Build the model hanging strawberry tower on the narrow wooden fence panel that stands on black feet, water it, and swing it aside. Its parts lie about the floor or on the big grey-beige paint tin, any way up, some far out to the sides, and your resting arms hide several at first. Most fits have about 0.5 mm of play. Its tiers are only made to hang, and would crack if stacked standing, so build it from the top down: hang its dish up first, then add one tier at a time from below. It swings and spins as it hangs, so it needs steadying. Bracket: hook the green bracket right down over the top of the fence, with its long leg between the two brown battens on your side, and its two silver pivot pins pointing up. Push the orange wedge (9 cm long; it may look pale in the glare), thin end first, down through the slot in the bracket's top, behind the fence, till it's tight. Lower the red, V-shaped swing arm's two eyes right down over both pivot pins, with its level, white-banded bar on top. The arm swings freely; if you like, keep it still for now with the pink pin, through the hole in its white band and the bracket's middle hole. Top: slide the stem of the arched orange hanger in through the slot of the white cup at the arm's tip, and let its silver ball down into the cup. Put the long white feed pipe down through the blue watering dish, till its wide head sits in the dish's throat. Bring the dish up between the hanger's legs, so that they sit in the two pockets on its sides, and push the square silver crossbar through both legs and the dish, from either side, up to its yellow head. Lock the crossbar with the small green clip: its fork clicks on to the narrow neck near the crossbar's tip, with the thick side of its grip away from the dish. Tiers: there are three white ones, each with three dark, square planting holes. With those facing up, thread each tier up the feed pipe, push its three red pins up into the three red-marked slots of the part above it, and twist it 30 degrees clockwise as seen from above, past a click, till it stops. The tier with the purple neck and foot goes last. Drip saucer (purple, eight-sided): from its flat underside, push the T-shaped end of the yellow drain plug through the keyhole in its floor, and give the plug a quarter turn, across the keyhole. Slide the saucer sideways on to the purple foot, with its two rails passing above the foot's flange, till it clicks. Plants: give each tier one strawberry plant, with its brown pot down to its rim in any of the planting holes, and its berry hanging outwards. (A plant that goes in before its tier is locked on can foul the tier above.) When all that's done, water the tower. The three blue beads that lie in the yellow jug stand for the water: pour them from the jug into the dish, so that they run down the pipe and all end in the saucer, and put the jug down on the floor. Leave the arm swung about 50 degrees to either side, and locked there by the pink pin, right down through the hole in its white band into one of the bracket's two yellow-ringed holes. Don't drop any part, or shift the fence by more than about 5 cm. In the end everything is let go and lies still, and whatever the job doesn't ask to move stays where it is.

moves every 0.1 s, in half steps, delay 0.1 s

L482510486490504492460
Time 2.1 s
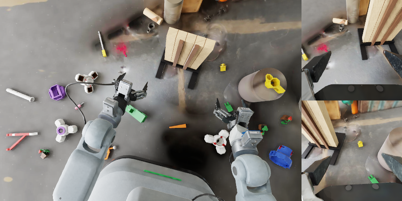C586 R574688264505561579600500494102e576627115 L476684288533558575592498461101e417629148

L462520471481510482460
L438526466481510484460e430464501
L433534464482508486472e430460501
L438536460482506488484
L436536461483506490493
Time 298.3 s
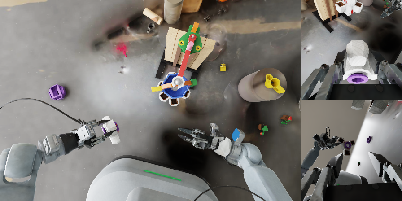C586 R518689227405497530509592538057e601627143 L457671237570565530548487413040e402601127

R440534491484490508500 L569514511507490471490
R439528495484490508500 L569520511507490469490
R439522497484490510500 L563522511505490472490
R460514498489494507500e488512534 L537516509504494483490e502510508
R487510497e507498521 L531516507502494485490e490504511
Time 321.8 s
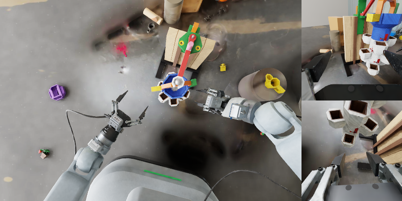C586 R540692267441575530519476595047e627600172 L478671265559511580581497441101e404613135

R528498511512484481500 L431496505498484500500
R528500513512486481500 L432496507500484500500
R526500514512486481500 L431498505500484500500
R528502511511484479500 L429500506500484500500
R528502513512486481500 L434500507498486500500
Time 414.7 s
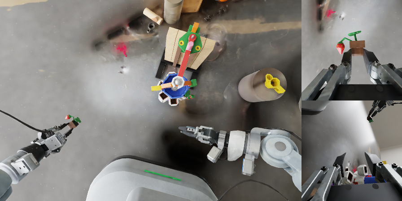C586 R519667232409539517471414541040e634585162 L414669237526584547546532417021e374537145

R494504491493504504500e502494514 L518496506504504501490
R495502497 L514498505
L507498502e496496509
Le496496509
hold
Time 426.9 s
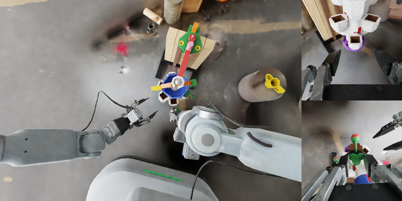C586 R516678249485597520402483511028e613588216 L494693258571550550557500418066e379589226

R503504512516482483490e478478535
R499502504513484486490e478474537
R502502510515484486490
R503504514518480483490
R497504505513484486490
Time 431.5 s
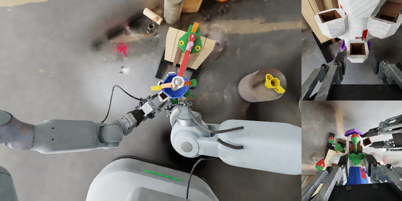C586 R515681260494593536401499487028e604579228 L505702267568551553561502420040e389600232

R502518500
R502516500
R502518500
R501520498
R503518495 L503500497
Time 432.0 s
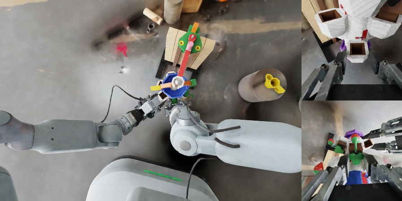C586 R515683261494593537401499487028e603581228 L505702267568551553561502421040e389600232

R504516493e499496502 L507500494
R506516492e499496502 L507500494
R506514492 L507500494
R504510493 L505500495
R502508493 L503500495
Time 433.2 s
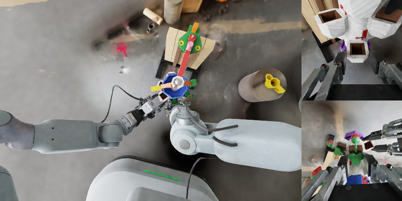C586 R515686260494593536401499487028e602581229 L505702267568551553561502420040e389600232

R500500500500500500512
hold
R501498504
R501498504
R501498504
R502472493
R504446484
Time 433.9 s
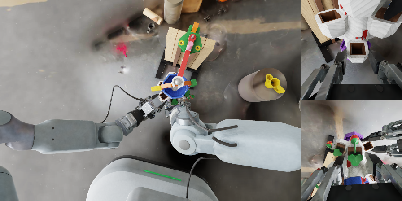C586 R515686259494593535401499487040e603580229 L506702267568551553560502420040e389601232

R501428481
R499426482
R508452483497514503500
R519476485491530504500
R535488483487538505500e516480492
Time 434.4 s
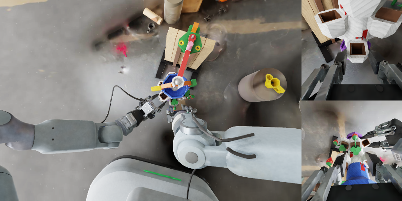C586 R517673255495594534400498491040e606575228 L506702267568551553560502420040e389601232

R543488481487538505500e524470488
R554486486491536504500
R559488481491536504500
R562486482489538505500
R562488482489538507500e546472455
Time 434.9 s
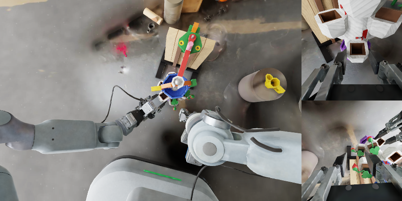C586 R530671249501597522404495528040e614571221 L506702267568551553560502420040e389601232

R567490489491538506500e547466449
R574490491493538504500
R572490492493538506500
R569490495494538508500
R570492499493538506500
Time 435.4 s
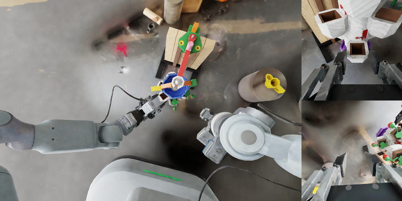C586 R547670245502599513420494560040e626567206 L506702267568551553561502420040e389601232

R573494502495538505500e533482436
R574496506495538505500
R576496507495538505500
R575496512497536505500
R576496516497536505500
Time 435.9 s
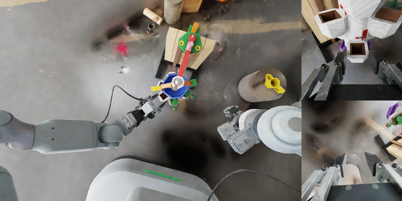C586 R565669244499600507444494583040e634563190 L506702267568551553561502420040e389601232

R576498514497536505500
R576500516497538505500
R574502516497538505500
R575502520499536504500
R576504522499536502500
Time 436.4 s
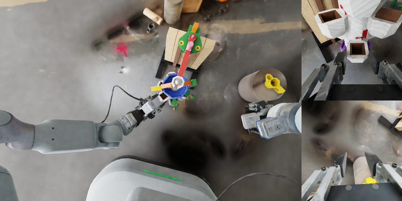C586 R582669247495600504473495596040e637562177 L506702267568551553561502420040e389601232

R576504522497536503500
R574506524499536504500
R577506526499536504500
R577508526499534504500
R576508530500534502500
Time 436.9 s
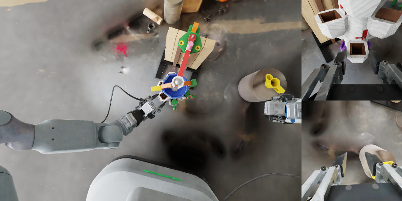C586 R600671252492600504504496600040e638562172 L506702267568551553561502420040e389601232

R575510528499536502500
R571510529499536504500
R572512533501536504500e499518502
R571514534500536502500e498522507
R566518533499536504500
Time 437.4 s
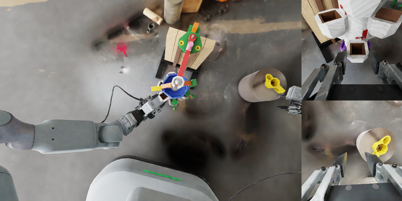C586 R617674259490599506534498594040e638564173 L506702267568551553561502420040e389601232

R565518535501534504500
R545512522500522500500
R536512518500520500500
R530516521501522504500
R536516520500522502500
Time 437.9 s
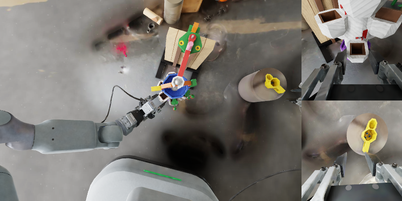C586 R628678266489599509555499583040e637568176 L506702267568551553561502420040e389601232

R526510514500514500500
R516510513500512502500
R513514509500514502500
R512516505500514502500
R508512506500512502500
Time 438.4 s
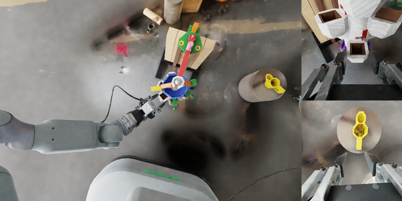C586 R633682269489599511566500575040e636570178 L506702267568551553561502420040e389601232

R508510506500510500500
R508510508502510500500
R508510506502510501500
R507508504500506502500
R505502503
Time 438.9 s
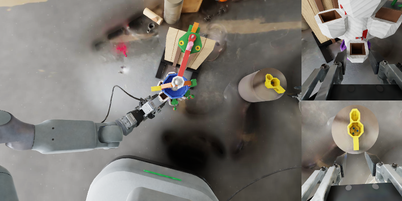C586 R635685270489599512572499569040e636572179 L506702267568551553561502420040e389601232

hold
hold
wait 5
R497518503500500500494
R496536507500500500494
R493546506498498500495
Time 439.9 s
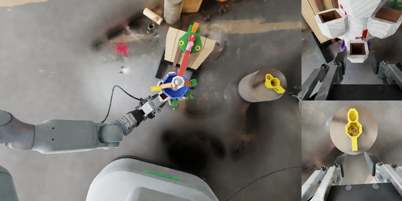C586 R635686271489599513573499569039e636572180 L506702267568551553561502420040e389601232

R497542503
R500530500
R500526498
R498524500
R496522499
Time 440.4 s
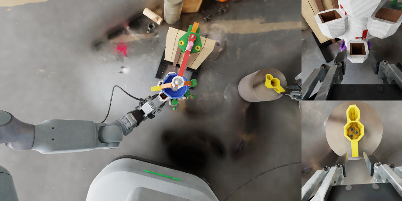C586 R634695272488599512572500569035e634577184 L506702267568551553561502420040e389601232

R498518499
R500516498
R498518499
R498518500
R498512499
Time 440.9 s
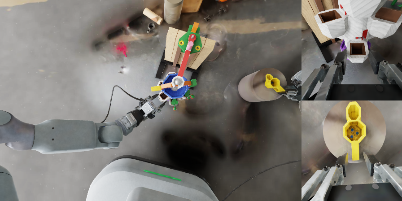C586 R633699273488599512572500569035e633579186 L506702267568551553561502420040e389601232

R500508498
R501508498
R500506498500500500465
R500504498500500500465
R500504498500500500477
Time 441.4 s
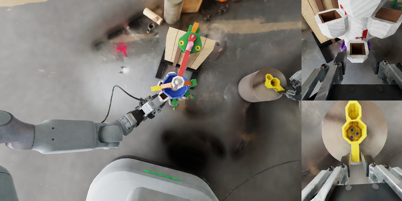C586 R633700273488599512572500569019e632579186 L506702267568551553561502420040e389601232

R500504498500500500487
R499504496500500500487
R499502496500500500487e501492504
R499502496e501492506
R501504496
R499504496
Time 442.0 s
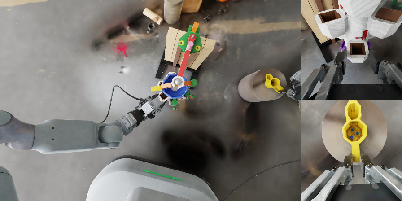C586 R633700273488598513572500569014e633578186 L506702267568551553561502420040e389601232

R499502496
hold
R500502498
R500504498
R499504496
R499502496
hold
R500502498
R500504498
R499504496
R499456496498500499490
R497410495
R482384503499494496490
R463388499496490493490
R444398498494476493490
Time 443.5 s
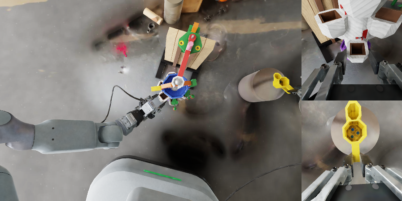C586 R633684271491599510572500570014e635571182 L506702267568551553561502420040e389601232

R439406497497464495490
R440416499497460495490
R440422499496460493490
R437428504498460492490
R431432505499460494490
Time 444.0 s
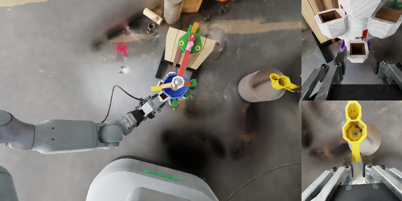C586 R619662270495600503547500588014e636561183 L506702267568551553561502420040e389601232

R433436505499460494490
R434438507499460494490
R432442509500460494490
R431446512500458494490e487454536
R431450512500458492490e484448541
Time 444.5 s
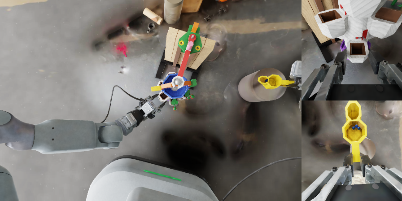C586 R603646272499600500514500599014e634555189 L506702267568551553561502420040e389601232

R435450512500460492490
R435454511500460494490
R433456513502462493490
R434460515502464493490e473446540
R436462516502464493490e469438539
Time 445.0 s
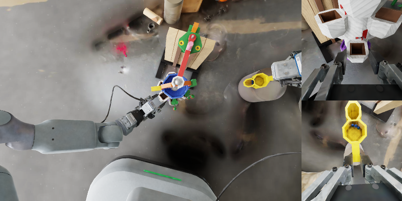C586 R588636274505600501483500599014e630546198 L506702267568551553561502420040e389601232

R444464514504464493490
R441468513503466495490
R438470516503466495490e464452536
R437468520505464495490e458442536
R440470517504464493490
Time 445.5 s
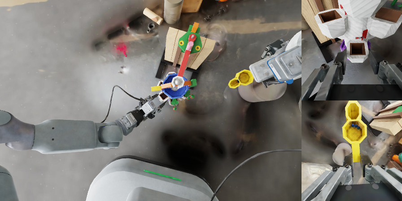C586 R570627279508599506450499587014e622534208 L506702267568551553561502420040e389601232

R440476515502466493490
R437478518505464495490
R435476521505464497490e453450526
R435476521505464497490e448444524
R441478521507464494490
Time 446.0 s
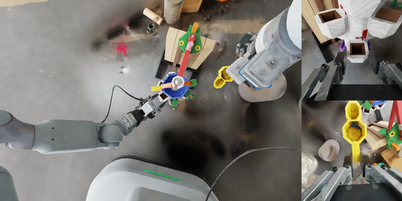C586 R555621283509599512427498569014e613525216 L506702267568551553561502420040e389601232

R440484524507466494490
R434484523505466497490
R432484526506464499490e454470520
R435486527506464499490e455470518
R440490524507464496490
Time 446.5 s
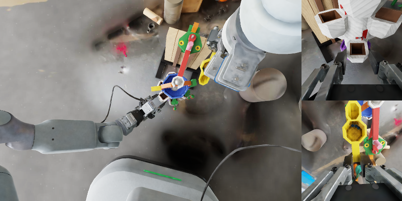C586 R537617289507598520408498539014e601518223 L506702267568551553561502420040e389601232

R438494524508464498490
R432498524506464500490
R432502524506464500490
R434506523506464500490
R434510523506462500490
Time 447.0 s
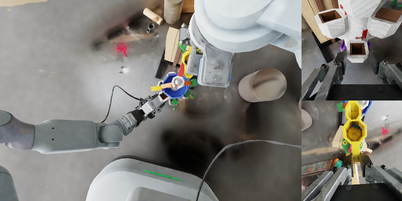C586 R521616295500596527400499506014e592517228 L506702267568551553561502420040e389601232

R434518523506462500490e481538532
R435524521506464500490e486546533
R436534516505468503490
R440540515505470503490
R467526508502484501490
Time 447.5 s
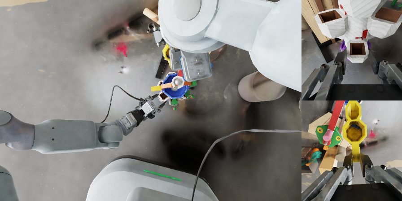C586 R505621301490594532404499474014e587525235 L506702267568551553561502420040e389601232

R480530503
R483536506502500501490
R482544503
R493528498
R500522498e505524505
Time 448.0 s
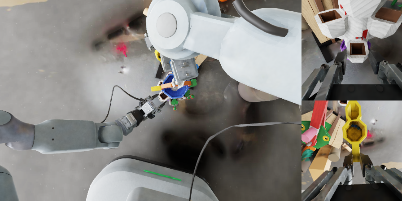C586 R500629303488594533405499469014e584530238 L506702267568551553561502420040e389601232

R504522499e509526504
R503524495
R501518498
R503518497
R503518495
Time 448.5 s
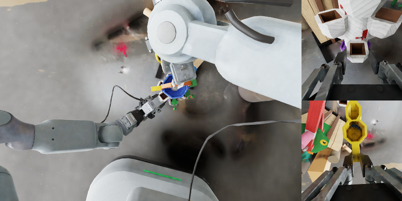C586 R500634303488594533405499469014e585535240 L506702267568551553561502420040e389601232

R505518495
R503516495
R503512497
R501506498e506512500
Re506510500
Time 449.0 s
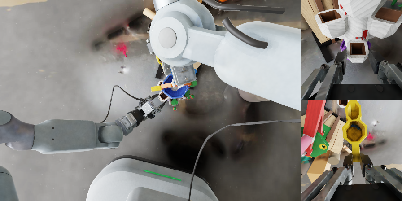C586 R500637302488594533405499469014e585536240 L506702267568551553561502420040e389601232

hold
hold
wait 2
R509514487509500504490
R517528477518500508490
R517526461523500509490
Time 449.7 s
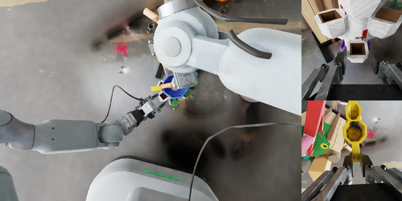C586 R502638303486591539405499470014e589539239 L506702267568551553561502420040e389601232

R510512458527498510490
R504500466521498509490e544526478
R503502470514498507490e533524483
R500496484514498507490
R502496483514500505490
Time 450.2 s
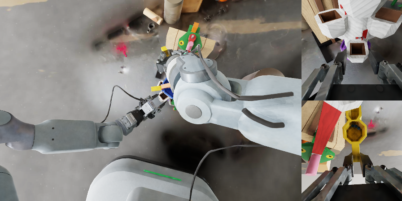C586 R504639297481581555405498470014e600544234 L506702267568551553561502420040e389601232

R504498483514500505490
R502498483514498505490
R504500484514500505490
R502500485514500505490
R502500483514500505490
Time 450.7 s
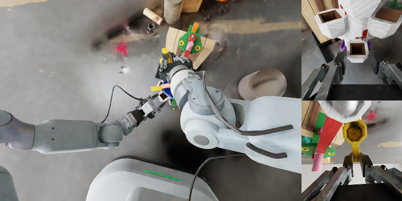C586 R505636295476570567405498469014e604547231 L506702267568551553561502420040e389601232

R504500484514500505490
R504500483514500505490
R506500484514500505490
R504500483512500505490
R506502484512500505490
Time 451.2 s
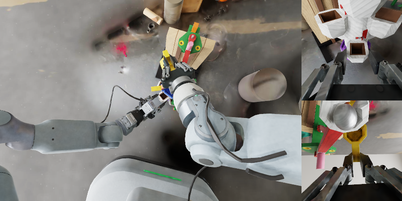C586 R505634292473559577405497469014e606550230 L506702267568551553561502420040e389601232

R503502489507500502490
R502508493
R500502498
hold
hold
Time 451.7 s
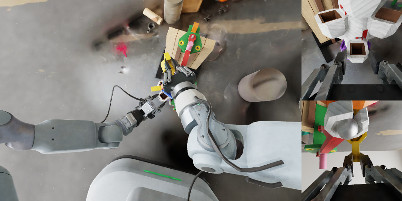C586 R506635291473555579405497469014e607552229 L506702267568551553561502420040e389601232

hold
hold
hold
hold
hold
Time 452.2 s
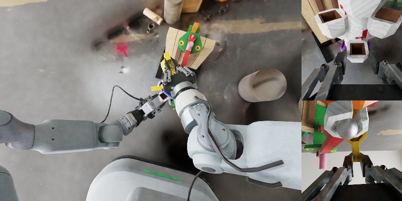C586 R506635291473555579405497469014e607552229 L506702267568551553561502420040e389601232

hold
hold
hold
hold
hold
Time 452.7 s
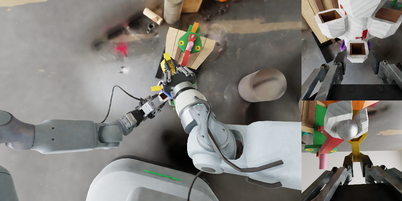C586 R506635291473555579405497469014e607552229 L506702267568551553561502420040e389601232

hold
hold
hold
hold
hold
